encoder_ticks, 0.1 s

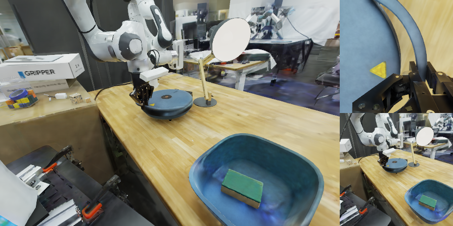R joints -4 23 9 -130 -8 152 -76, 527 52 114, -2 -1 -100, -100 7 2, 17. Camera 65 -417 423, 72 51 -48, 55 -84 -6
2005,2308,2148,568,1961,3777,1182,17

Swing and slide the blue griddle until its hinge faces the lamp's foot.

2016,2316,2147,561,1951,3797,1198,7
